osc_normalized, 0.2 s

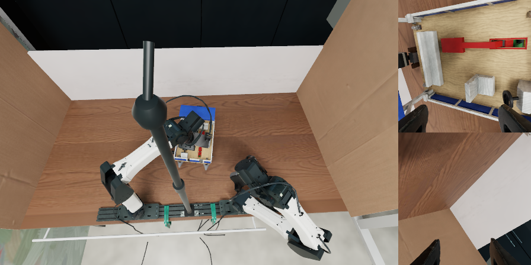R 139 -272 281, 78 -18 -60, 56 63 54, 42. L 274 -29 257, 43 -22 -88, -85 22 -47, 60. Camera -149 -35 1010, 51 -3 -86, -5 -100 0

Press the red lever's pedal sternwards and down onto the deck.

done
